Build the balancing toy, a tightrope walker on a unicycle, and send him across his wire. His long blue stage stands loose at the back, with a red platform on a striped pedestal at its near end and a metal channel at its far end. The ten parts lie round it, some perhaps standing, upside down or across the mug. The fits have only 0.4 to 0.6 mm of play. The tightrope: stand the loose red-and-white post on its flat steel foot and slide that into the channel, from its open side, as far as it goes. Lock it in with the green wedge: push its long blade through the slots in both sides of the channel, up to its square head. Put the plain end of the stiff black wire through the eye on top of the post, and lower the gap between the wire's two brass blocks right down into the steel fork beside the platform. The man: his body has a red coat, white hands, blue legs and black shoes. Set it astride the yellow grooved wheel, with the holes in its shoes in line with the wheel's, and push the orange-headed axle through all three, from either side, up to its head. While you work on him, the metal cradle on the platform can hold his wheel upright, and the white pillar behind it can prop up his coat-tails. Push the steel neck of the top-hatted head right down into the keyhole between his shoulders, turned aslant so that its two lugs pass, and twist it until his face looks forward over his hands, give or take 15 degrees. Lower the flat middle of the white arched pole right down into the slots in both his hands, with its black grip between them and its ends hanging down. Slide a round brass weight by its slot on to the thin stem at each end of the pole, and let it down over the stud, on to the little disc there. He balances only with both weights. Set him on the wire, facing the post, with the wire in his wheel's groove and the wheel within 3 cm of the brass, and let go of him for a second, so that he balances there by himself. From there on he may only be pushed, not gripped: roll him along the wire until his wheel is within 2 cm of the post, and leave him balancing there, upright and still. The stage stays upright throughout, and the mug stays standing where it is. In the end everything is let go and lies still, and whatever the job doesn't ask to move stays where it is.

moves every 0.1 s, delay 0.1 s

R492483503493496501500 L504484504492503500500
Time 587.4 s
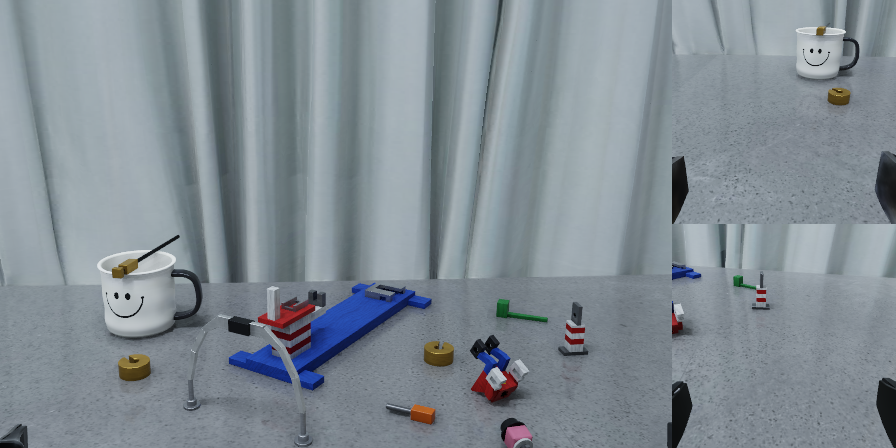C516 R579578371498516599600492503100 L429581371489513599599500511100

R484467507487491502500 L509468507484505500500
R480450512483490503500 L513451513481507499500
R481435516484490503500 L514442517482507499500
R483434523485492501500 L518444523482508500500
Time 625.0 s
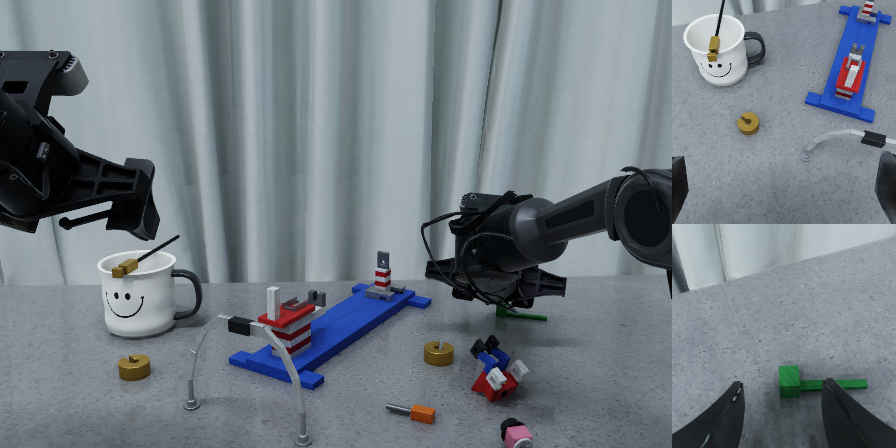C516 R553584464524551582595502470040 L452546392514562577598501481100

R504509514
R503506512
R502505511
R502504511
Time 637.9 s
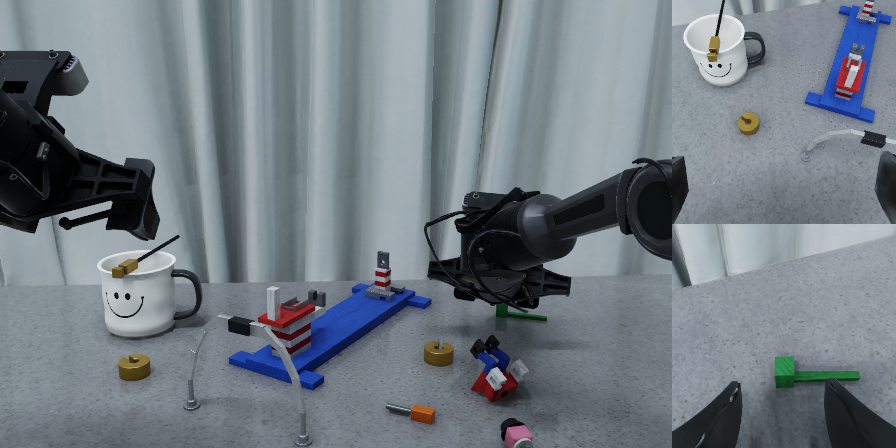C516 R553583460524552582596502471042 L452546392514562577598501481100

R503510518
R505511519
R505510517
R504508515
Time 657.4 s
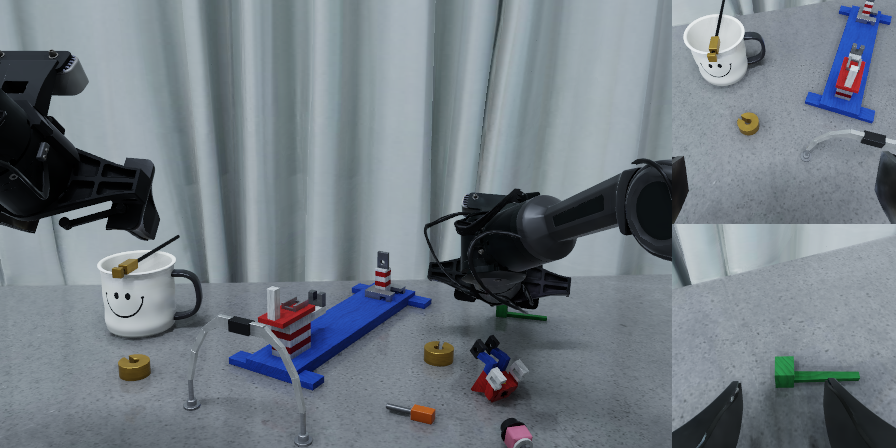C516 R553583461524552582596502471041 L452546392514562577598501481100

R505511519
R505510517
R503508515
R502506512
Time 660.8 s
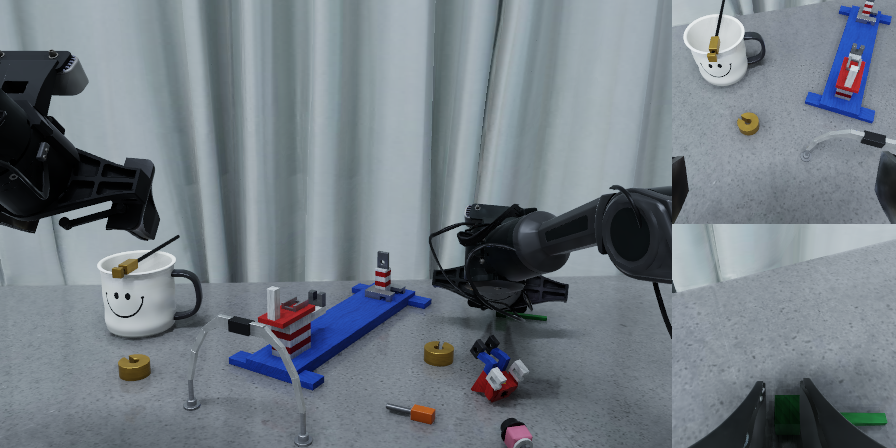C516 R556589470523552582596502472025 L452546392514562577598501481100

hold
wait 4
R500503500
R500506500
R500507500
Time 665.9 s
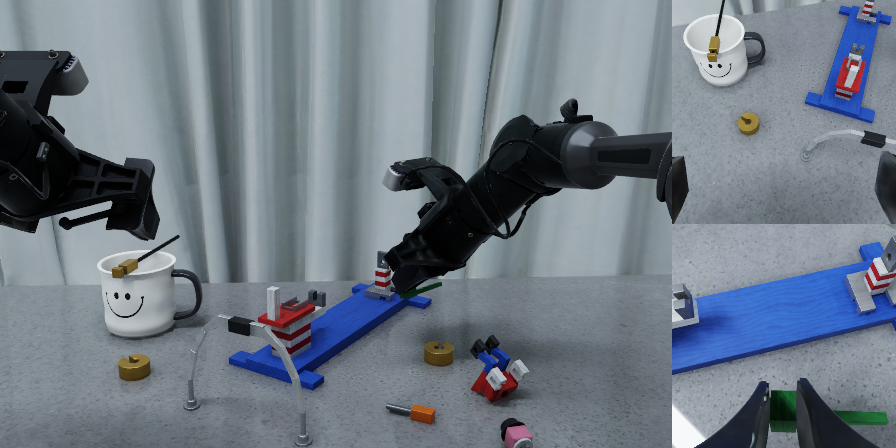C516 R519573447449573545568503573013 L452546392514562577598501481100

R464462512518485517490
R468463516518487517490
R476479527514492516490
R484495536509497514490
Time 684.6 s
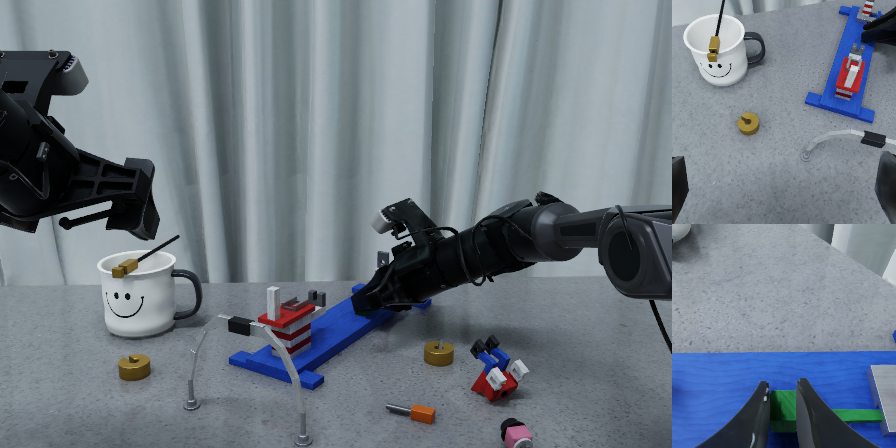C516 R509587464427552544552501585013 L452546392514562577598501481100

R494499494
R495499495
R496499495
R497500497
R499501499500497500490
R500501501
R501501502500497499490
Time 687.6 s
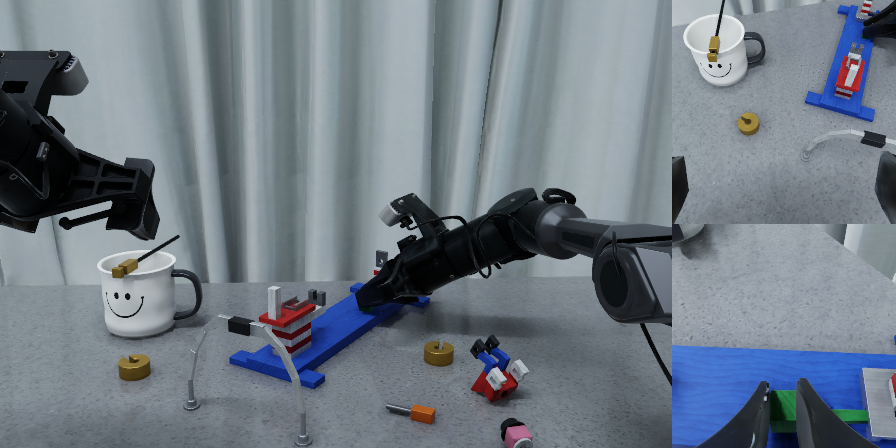C516 R510586466423553535544505590013 L452546392514562577598501481100

R507500513505508499490
R506500510504507499490
R504499506504506500490
R501499502503504500490
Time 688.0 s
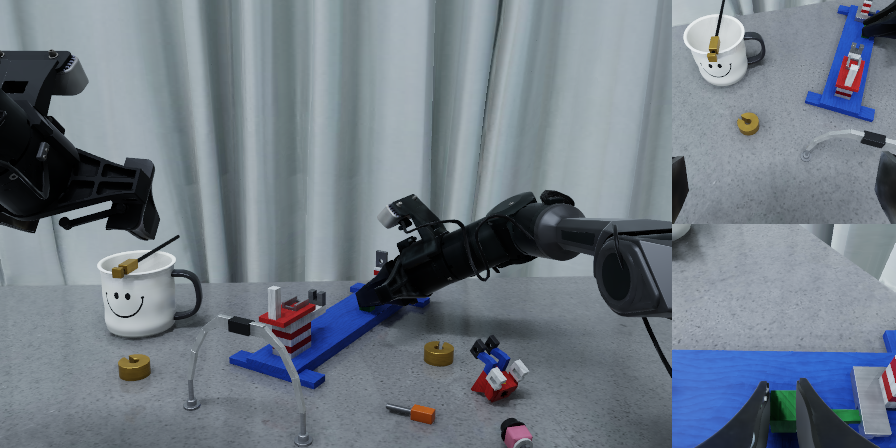C516 R510587467425553540548502588013 L452546392514562577598501481100

R499499500502503500490
R500499500
R501500501
R503500503
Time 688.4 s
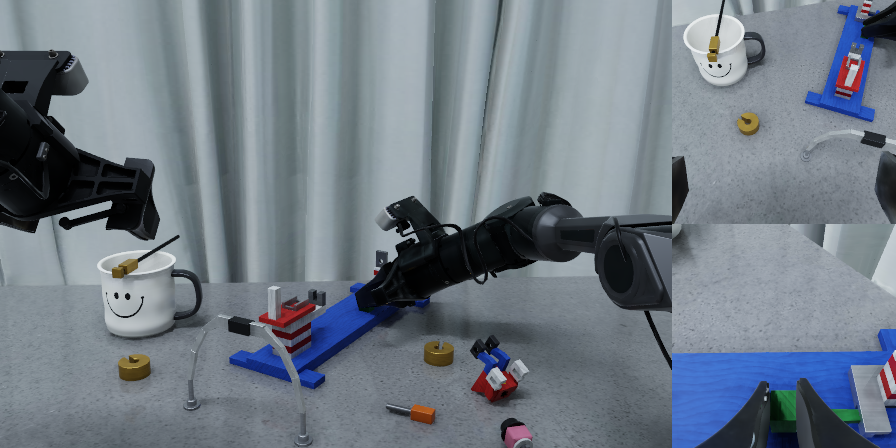C516 R510587467426552543551501586013 L452546392514562577598501481100

R504500505
R505500506
R506500508
R508500510500500499490
R508500511
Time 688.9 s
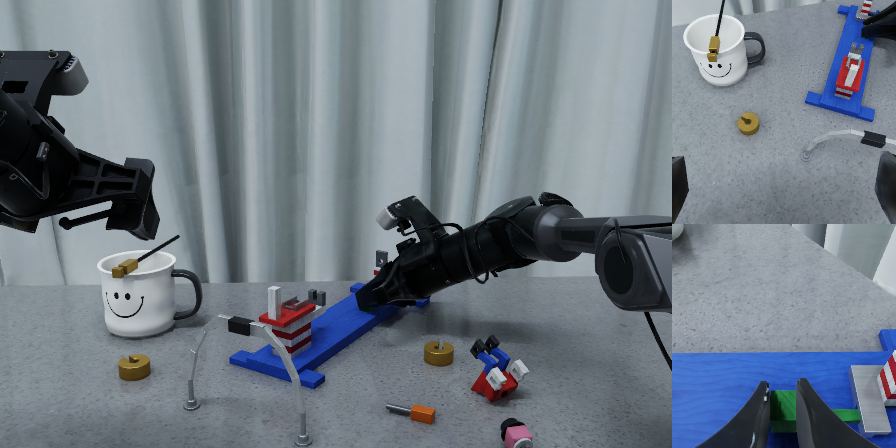C516 R510587467426552542550502587013 L452546392514562577598501481100

R508500511
R509500512
R508500511502502499490
R507500510503502499490
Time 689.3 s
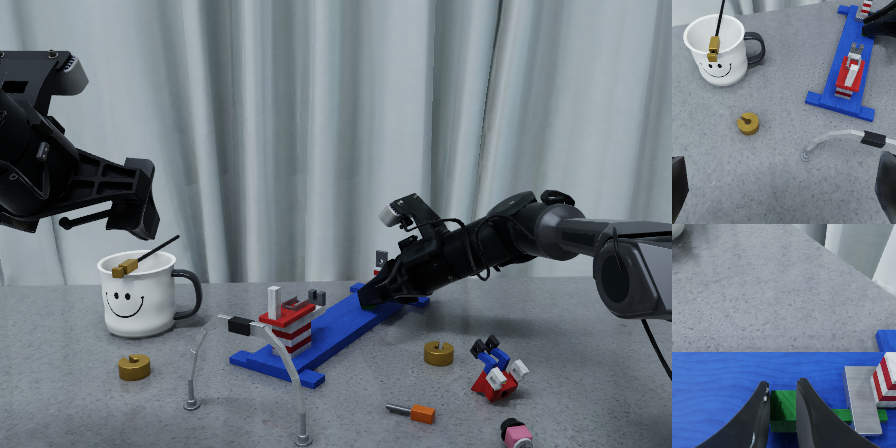C516 R511586468425553540549503587013 L452546392514562577598501481100

R507500510503503500490
R507500510503503500490
R507500511503503500490
R507501510503503500490
R507500510503503500490
R507500510503503500490
R507500510502503500490
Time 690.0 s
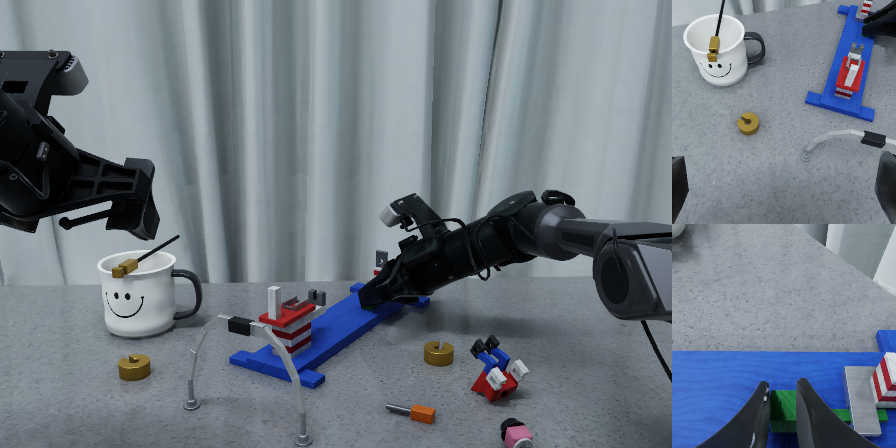C516 R511586469425553540548502588013 L452546392514562577598501481100

R507500509502503500490
R504500504
R502500502
R502500501
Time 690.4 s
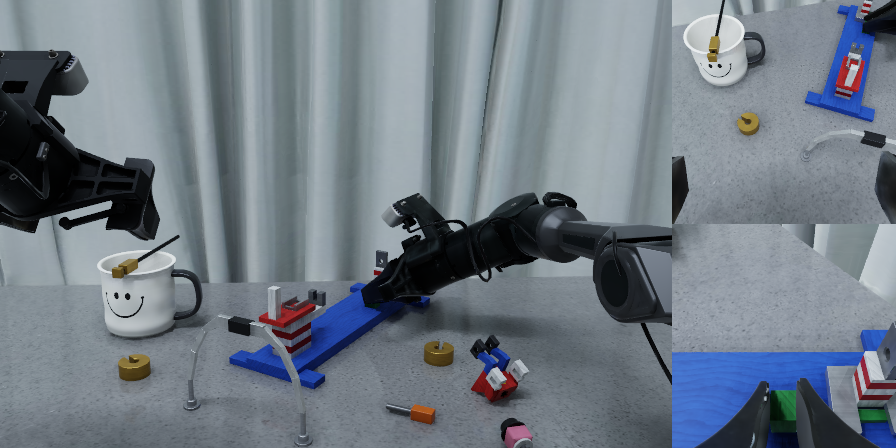C516 R512587471426552542550501586013 L452546392514562577598501481100

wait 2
R502500502
R503500503
R503499505
R504499505
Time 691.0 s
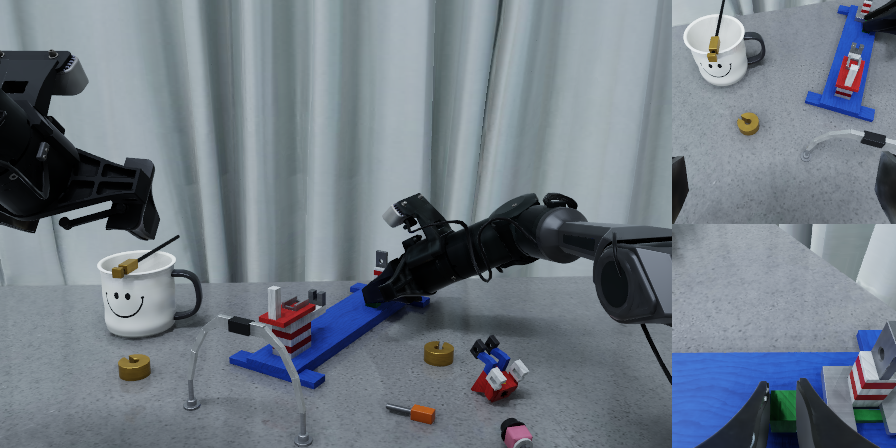C516 R513587471426552543551501586013 L452546392514562577598501481100

R503500504
R502499502
R502499502
R502499501
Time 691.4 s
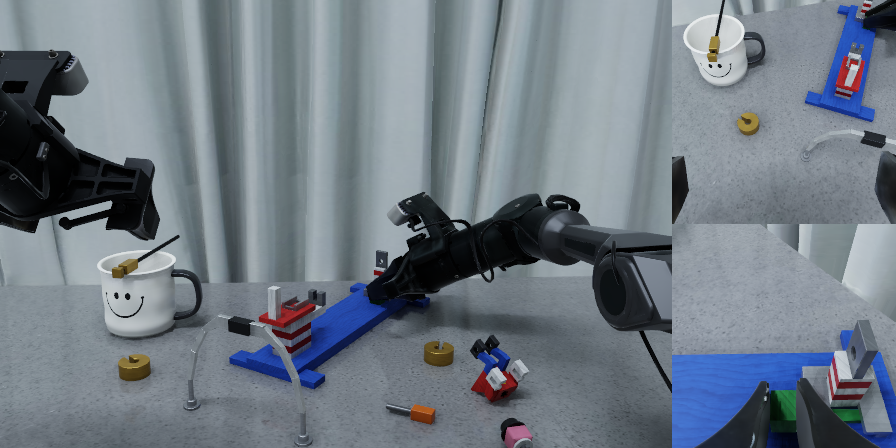C516 R514587474426551544552501586013 L452546392514562577598501481100

R502499501
R502499502
R502499502
R503499503
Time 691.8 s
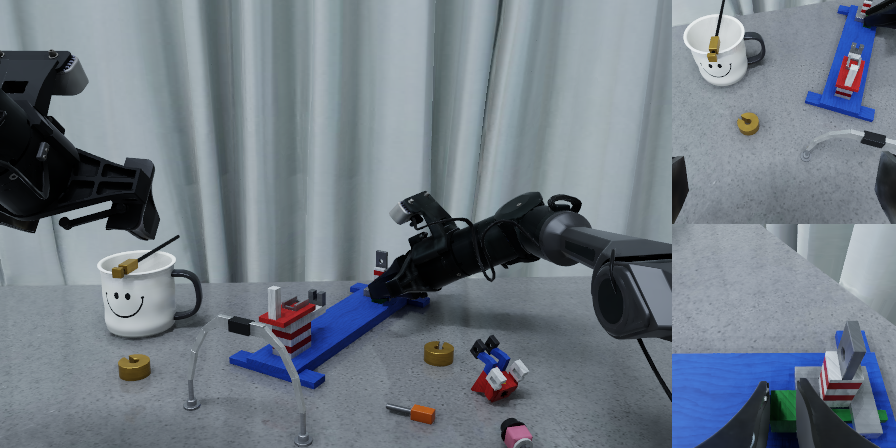C516 R515587475426551543550501586013 L452546392514562577598501481100

R503500503
R500500500500500500490
hold
hold
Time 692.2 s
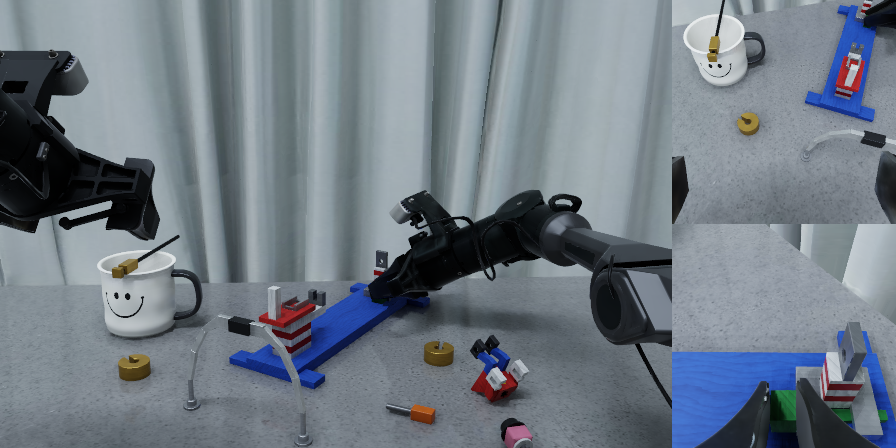C516 R515587475425552542549501587013 L452546392514562577598501481100

hold
R500500500500500500514
R500500500500500500507
hold
R497497499
R497497499
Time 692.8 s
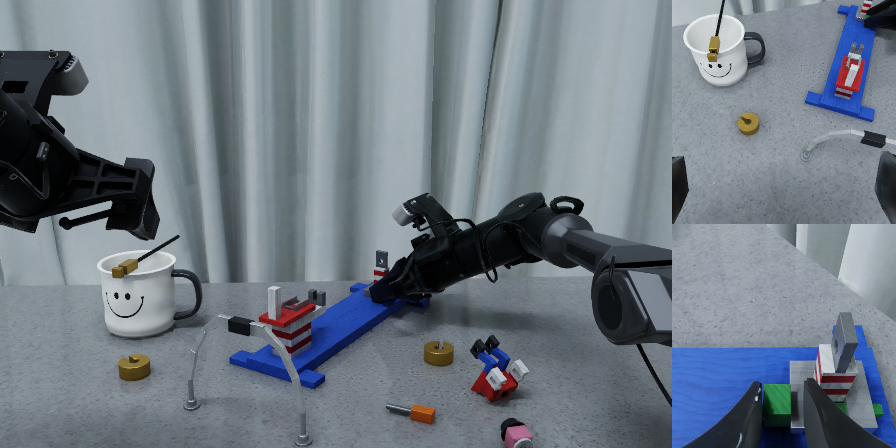C516 R516588475426552542550501587020 L452546392514562577598501481100

R497498499
R498498499
R498497499
R498498499
R498498499
R498498499
R498498499
R498498499
R498498499
R499498499
R499499499
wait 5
R506495495 L502500515498501502474
R513490491 L503500529496502504474
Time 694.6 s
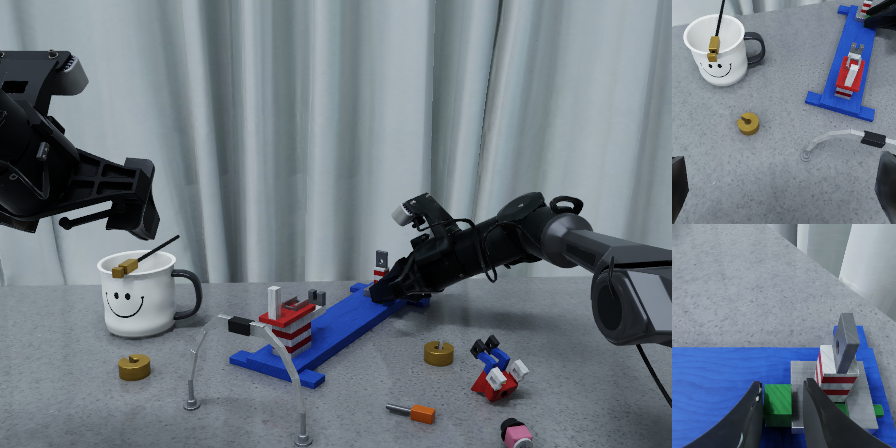C516 R516588475426552542550501587020 L452546393514562577598501481093

R518488489 L504500536494503505486
R525479489499504499500 L503504538493503505473
R528470488497507498500 L502506539494503504475
R528465488496509498500 L501506537494503504488
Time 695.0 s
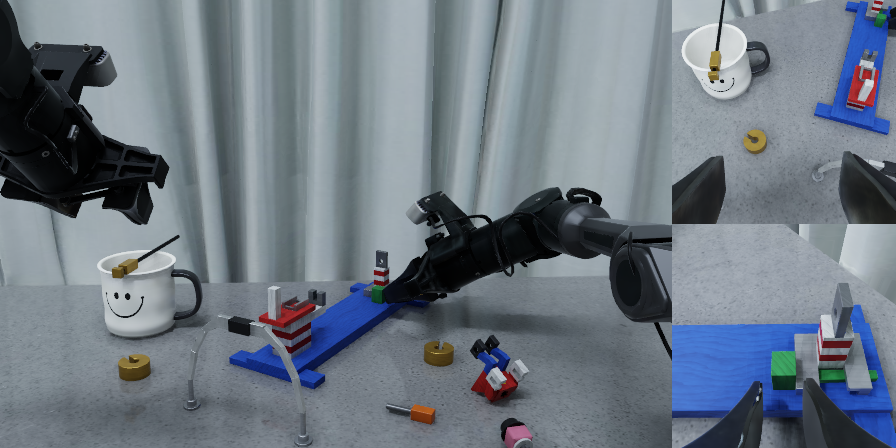C516 R521585471427555541551503586020 L452547405512567573598505479055

R528464485496511497500 L499507536495502503482
R529468482495513497500 L498508535495502502483
R530470480495515496500 L497508535495502502492
R522479489497511497500 L499504521497502501500
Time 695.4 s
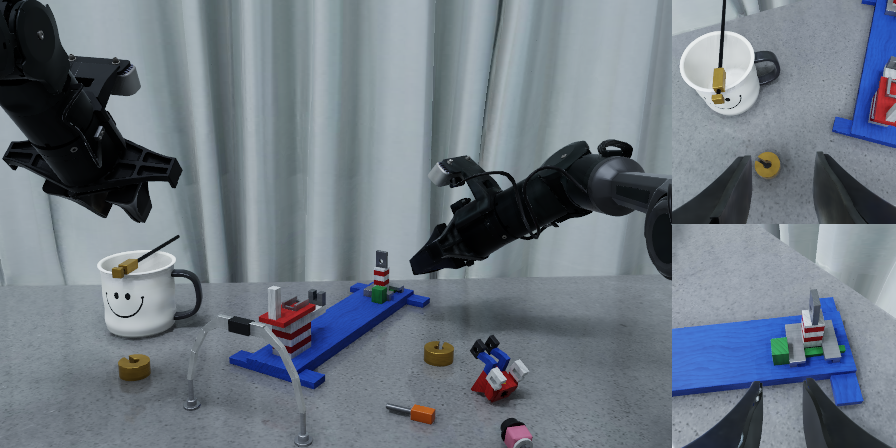C516 R529574465434560546560505580020 L451551419511572569597508477033

R524481489498513498500 L497504519498501500500
R528482486498515497500 L494504522498500500500
R533480482497517497500 L494505528498499499500
R527483490499513497500 L495502518
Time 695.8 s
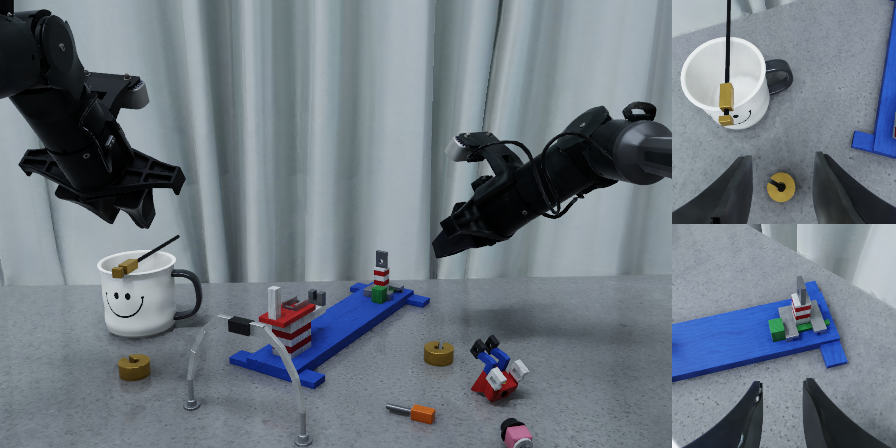C516 R536566458442564551570507571020 L449555429510575566597509476033

R527483489500513498500 L494502517498499499500
R528485485500515497500 L492502519499498499500
R532484481500517497500 L490503524499498499500
R526487490501513497500 L493500515
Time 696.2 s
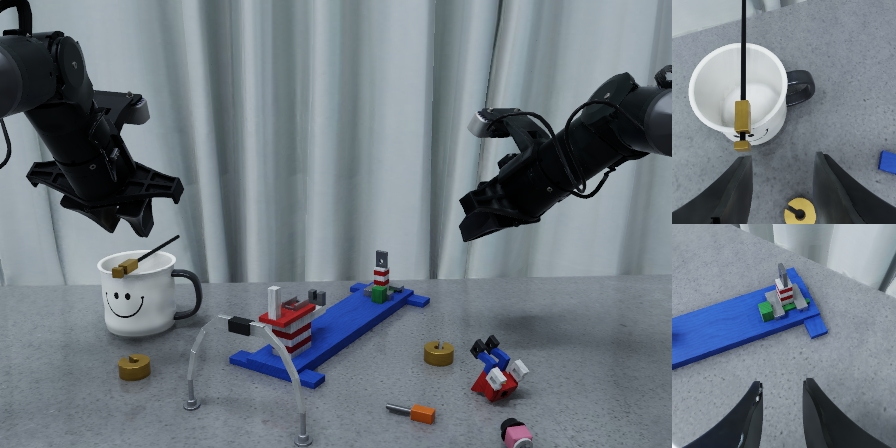C516 R542559451450566556578507562020 L445561438507577563597508478033

R526488489502513498500 L492500514500498499500
R529490485502514498500 L490500516500497498500
R533489480502516497500 L488502521500497498500
R527491490503513497500 L491497512
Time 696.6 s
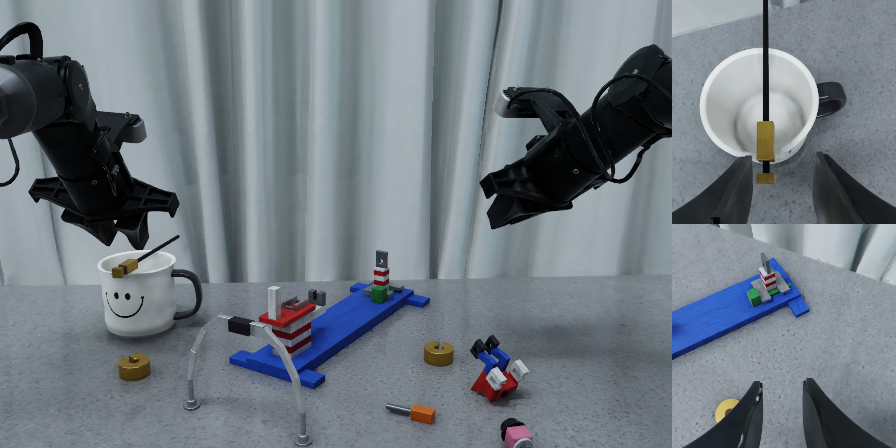C516 R549553442458567561585507552020 L441567447505579561598508481033

R525492489504512497500 L497489501
R526494485504512497500 L502481494
R528493480504514497500 L505477492503501498500
R524495491504511497500 L505478491503501499500
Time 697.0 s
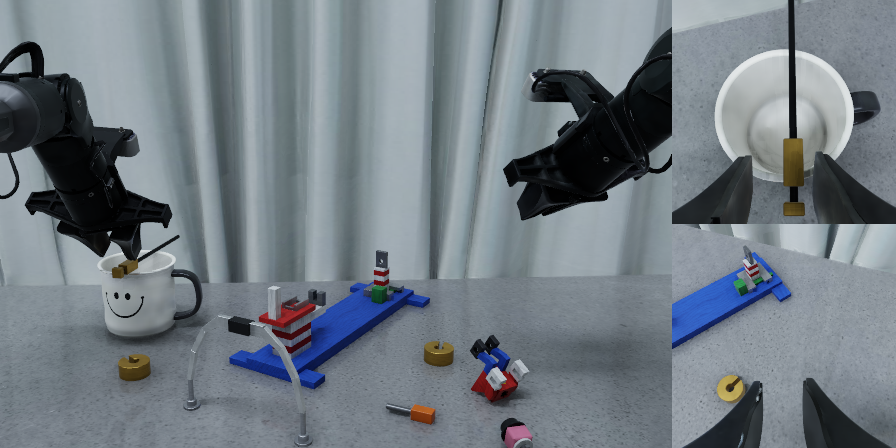C516 R554548432465567566591506542020 L438571451504580560598508484033

R521497489504509497500 L504480491
R521499484504508497500 L504481492
R522500477505509497500 L504486494
R519500489504507497500 L503492497
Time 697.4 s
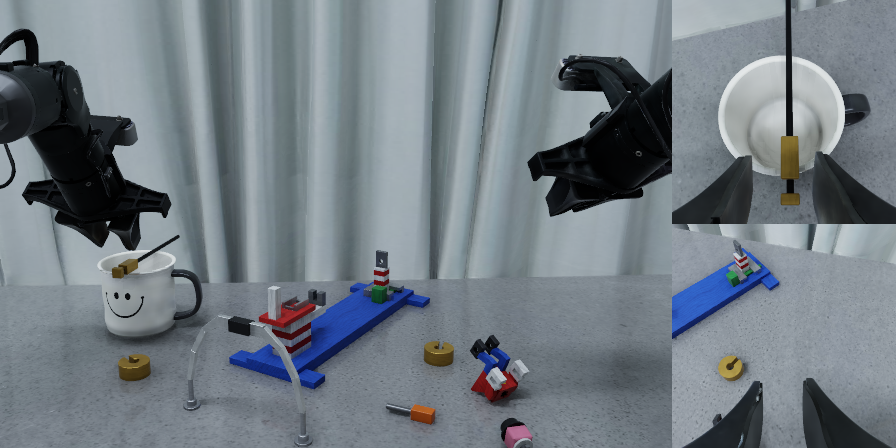C516 R559545421470565570594506535020 L438567449505579562598507484033

R516503489504506497500 L502498499
R515507485504505496500
R515509480504505496500
R514507490503504496500
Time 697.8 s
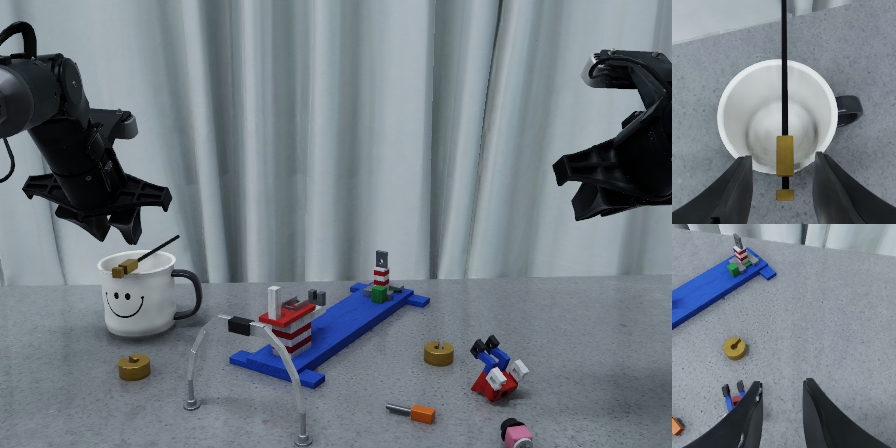C516 R561543410472563573595505532020 L439566449505578562598507483033

R514508496503504497500
R513511499502504496500
R511513499501503496500
R510512502501503497500
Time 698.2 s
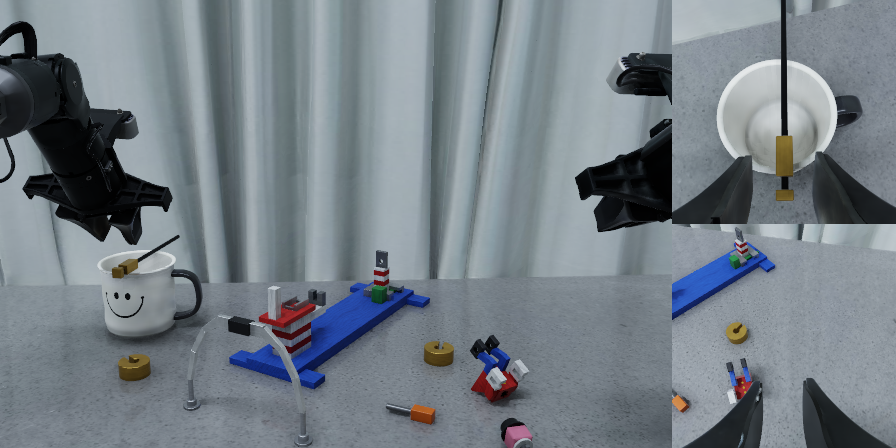C516 R563543401473560575595504531020 L439566449505578562598507483033

R510511505501503497500
R510511508501503496500
R510511510500503496500
R510510511500503497500
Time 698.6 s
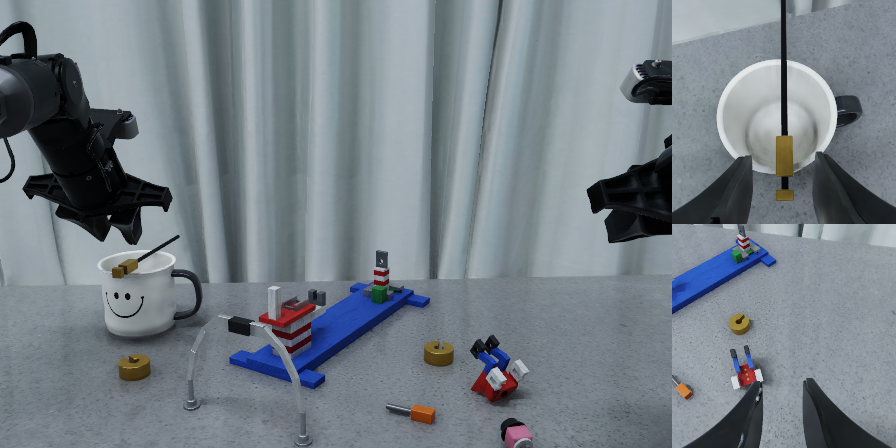C516 R563544396473559576595504530020 L439566449505578562598507483033

R510510511500503497500
R510511511500503496500
R509511514499503496500
R509510517499503497500
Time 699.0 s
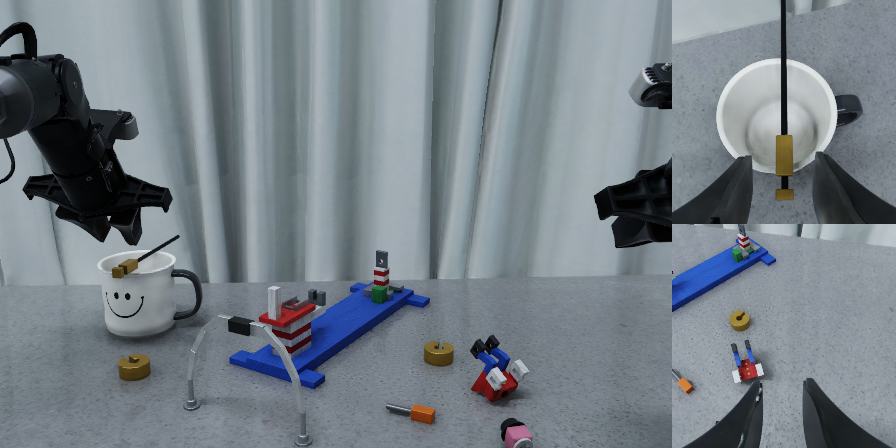C516 R564544393474558577595503530020 L439566449505578562598507483033

R509510519499502497500
R508510519499502496500
R508510519499502496500
R508509519499503497500
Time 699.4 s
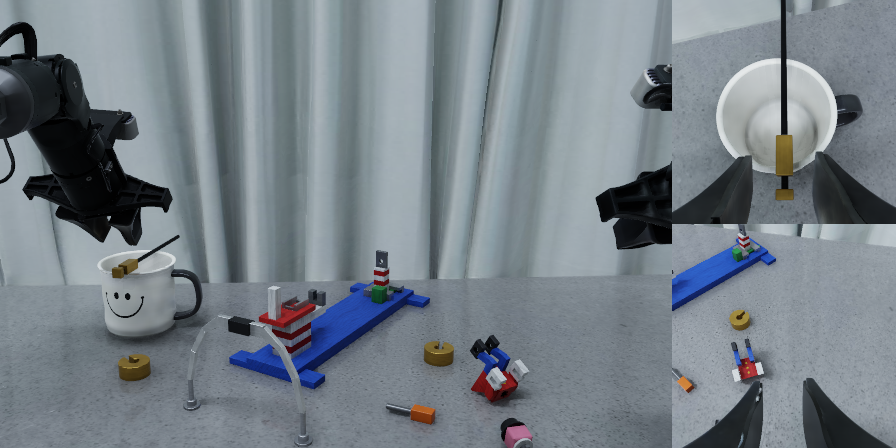C516 R564545393474558577595503530020 L439566449505578562598507483033

R507509517499502497500
R505508513
R503506508
R502502504
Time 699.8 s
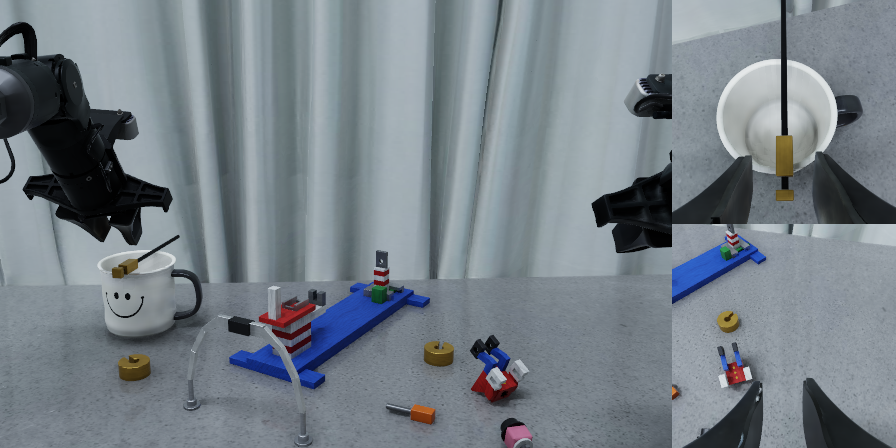C516 R565547397476559577596501528020 L439566449505578562598507483033

hold
hold
hold
hold
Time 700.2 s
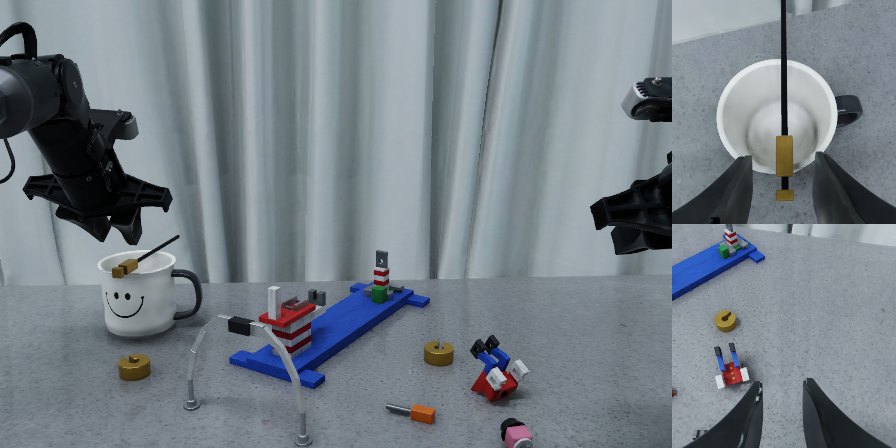C516 R565547398477559577596500529020 L439566449505578562598507483033

L501508507500500499493
L503514513500501498493
L504517515
L503519514
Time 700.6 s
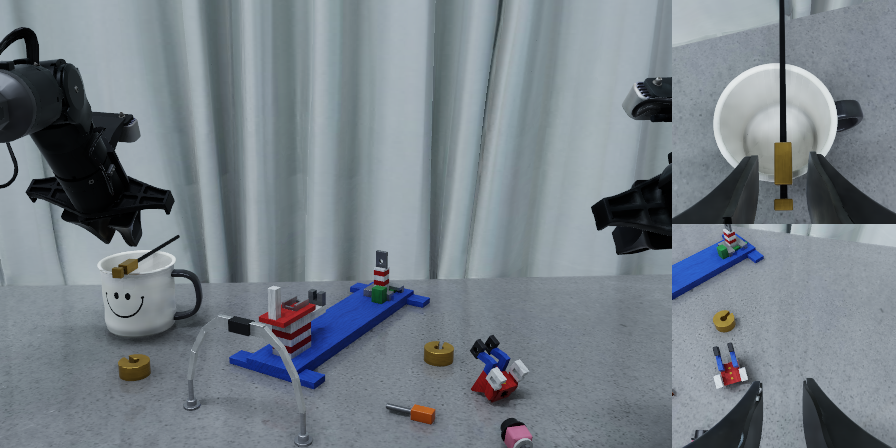C516 R566547398477559577596500528020 L440568451506578562598506482026

L502515512
L501510511
L502508509
L502507507500500499500
